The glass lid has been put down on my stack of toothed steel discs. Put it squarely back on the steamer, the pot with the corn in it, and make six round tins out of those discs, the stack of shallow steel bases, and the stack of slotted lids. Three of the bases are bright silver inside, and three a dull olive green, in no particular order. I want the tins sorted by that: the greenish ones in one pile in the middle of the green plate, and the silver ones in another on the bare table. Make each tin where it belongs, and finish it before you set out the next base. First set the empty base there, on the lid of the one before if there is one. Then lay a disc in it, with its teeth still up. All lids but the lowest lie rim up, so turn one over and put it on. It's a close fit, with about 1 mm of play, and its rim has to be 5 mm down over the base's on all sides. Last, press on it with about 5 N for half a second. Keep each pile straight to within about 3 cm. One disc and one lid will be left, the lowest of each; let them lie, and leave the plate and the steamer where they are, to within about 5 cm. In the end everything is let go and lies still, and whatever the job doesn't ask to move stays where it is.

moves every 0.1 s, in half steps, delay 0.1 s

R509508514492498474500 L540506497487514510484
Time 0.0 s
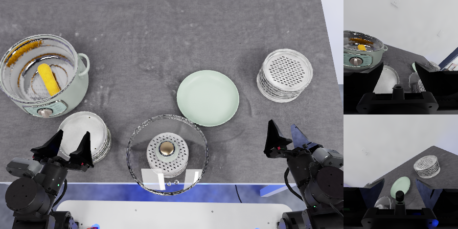C568 R565666315479516597580560507088 L437669313529512595589459479088

R520518527486494448500 L579512494476528519484
R527526540478484419500 L613518492465540534490
R531530545473476403500 L626524491462546544500
R533534549469466397500 L634526490465552551500
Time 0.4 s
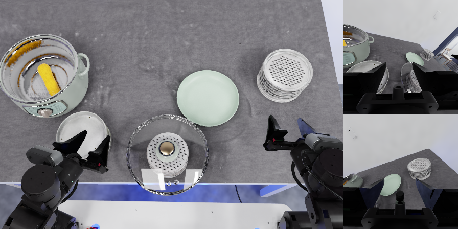C568 R570670321484534593595531505088 L454671311545533583588466465073

R538536550466460398500 L636526488468556556500
R539536549464450404500 L637526487475562561500
R540536550461444409500 L638526485479566562500
R539538549457436416500 L616524484485560554500
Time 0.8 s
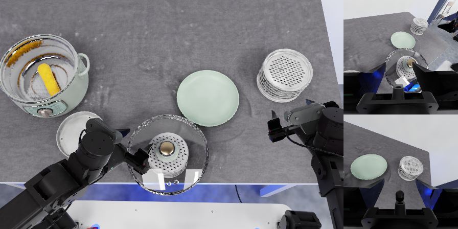C568 R577676331491562578593476530088 L481675310553566554578487439073

R538540546457430421500 L594522485490554547500
R538540546455422429500 L548514488494532528500
R538540546452416437500 L516510492498516513500
R538542543451410449500 L501504496
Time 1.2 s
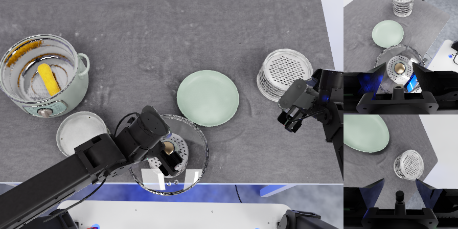C568 R585682342496583555553455572088 L496679308546581535560500420073

R536544539449406458500 L504502498
R529538529455418469500 L504502498
R520532520461430479500 L502502497
R509520504474458491500
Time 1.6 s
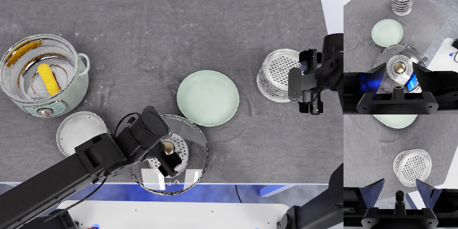C568 R592688351497596529498471596088 L496679308546582535559501420073

R502516491484482498500
R497508488492494501500
R496508492494498501500
R496508495
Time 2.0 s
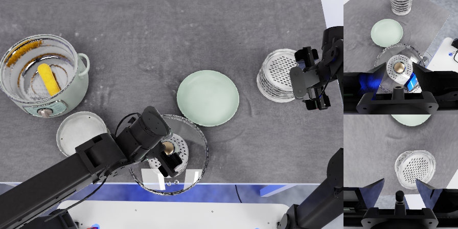C568 R593689352497597523485477596088 L496679308546582534559501419073

R495508494
R496506495
R495504496
R498502499
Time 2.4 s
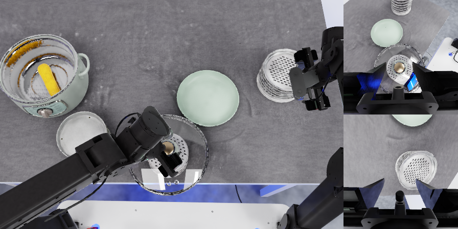C568 R593690352497598522485478596088 L496679308546582534559501419073

hold
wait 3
R496516502 L498524499
R493532502 L494546498
R493538502 L496552499
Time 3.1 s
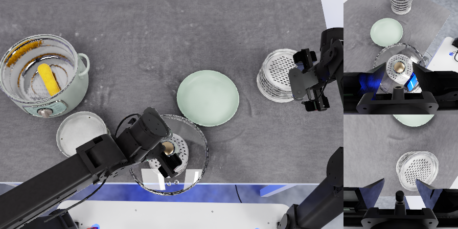C568 R592692351497598520484480597088 L496682307546582534559501419073

R496532505 L500540503
R499516504 L502530504
R499506502 L502528504
L502516504
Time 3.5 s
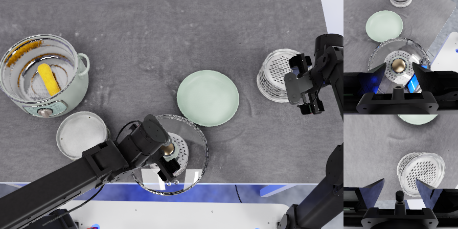C568 R592697351497598520484480597088 L495690307545582534559501419073

L502506504
hold
hold
hold
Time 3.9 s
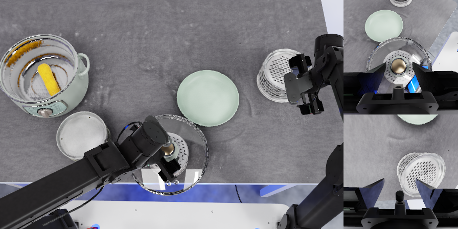C568 R591697351497598520484480597088 L495691307546582534559501419073

hold
hold
R502500501500500500460 L500500500500498500460
R502504501500500500460 L500500500500498500460
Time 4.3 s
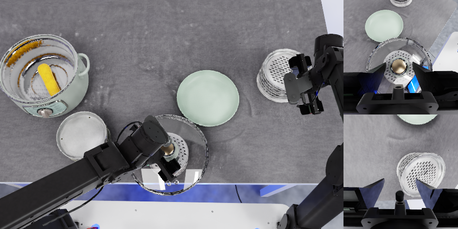C568 R591697351497598520485479597081 L495691307546582534559501419066

R500504500500500500460 L500492500500500500466
R500502500500500500460 L497488498499500502478
R500502500500500500461 L497464498499500502478
R500500500500500500477 L499442502501500498479
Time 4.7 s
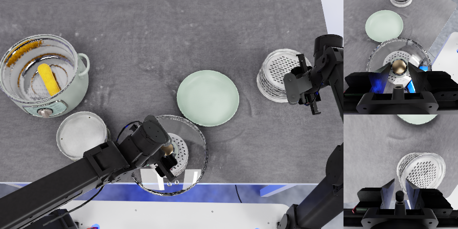C568 R591697351497598521485479597020 L495690307545583533559500419047

R500492500499500502494 L504420505504498495480
R500486497 L508404509505500494481
R503484480 L471416533506486495481
R506490462 L431438556506474495490
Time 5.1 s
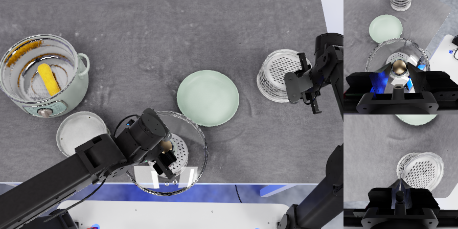C568 R591696351497598520485479597003 L494679307545583532559499419045

R508494452 L394454576506462499490
R508500452 L384450586507458498490
R504508471 L385446589508460496490
R502512494 L386450587508460496490
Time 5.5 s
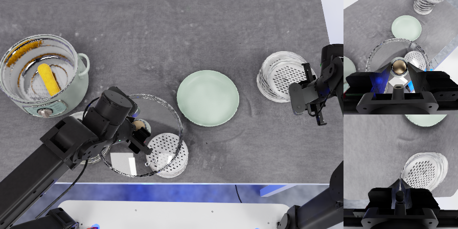C568 R593696342497598519486481597003 L474673320534584542577500436045

R499508504 L387456586508462496490
R499502504 L384458586508462496490
L386460587508462496490
L386460587510462497490
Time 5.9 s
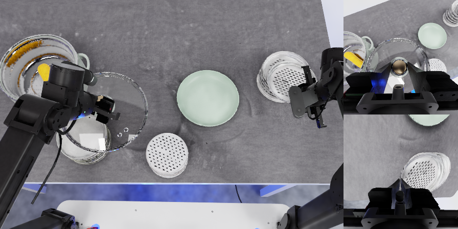C568 R593697341497598520485480597003 L450668335521584550592500461045

L385462589508460499490
L382462589508460499490
L379464590508460499490
L377468588510458500490
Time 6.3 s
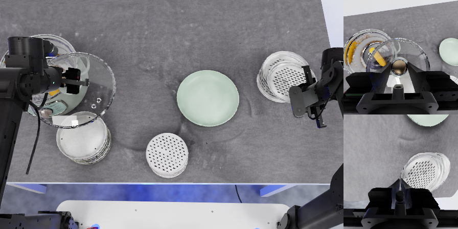C568 R593697342496598520485480597003 L427664351508584553599500486045

L375474589509456502490
L375476589509456502490
L406492567509468502490
L437506545508478503490
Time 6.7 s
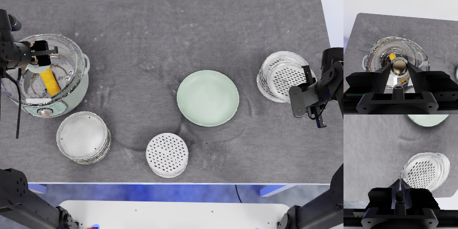C568 R593697342496598520485479597003 L404664366493584554599500513045

L471500526506488502490
L493484522512496501490
L497472518513498502490
L496472515513500502490
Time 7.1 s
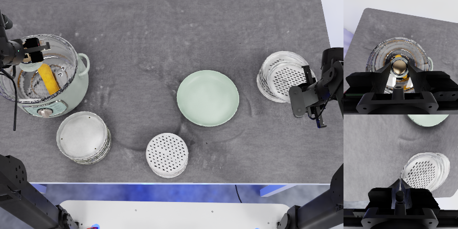C568 R593697342496598520485479597003 L398668368489585551598501521045

L498474513510500503490
L498474513510500503490
L497478510509500502490
L498486506506500502490
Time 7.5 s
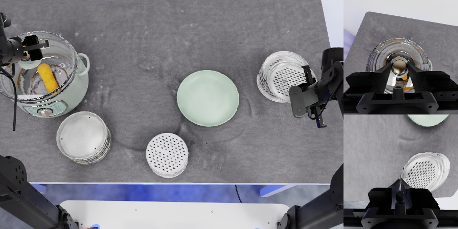C568 R593697342496598520485479597003 L398666369488583554598501521045

L500494503
hold
hold
hold
